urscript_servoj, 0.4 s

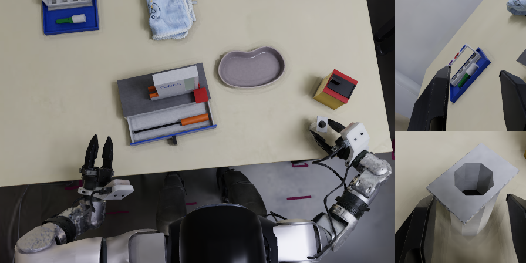R joints -1 -34 -40 17 5 6 80, 237 -297 29, 73 53 -44, 58 -81 -1, 45. L joints 8 102 -55 -22 -3 -24 76, 228 239 136, 98 -19 8, -4 -57 -82, 33. Camera 114 31 921, 15 -1 -99, -7 -100 0
servoj([-0.0196, -0.5874, -0.6943, 0.3037, 0.0792, 0.0997, 1.4026]) # right
rq_move(114) # right
servoj([0.1460, 1.7880, -0.9587, -0.3789, -0.0449, -0.4266, 1.3199]) # left
rq_move(152) # left

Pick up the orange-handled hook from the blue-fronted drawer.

servoj([-0.0093, -0.5985, -0.7094, 0.2978, 0.0916, 0.1014, 1.4211]) # right
rq_move(107) # right
rq_move(150) # left
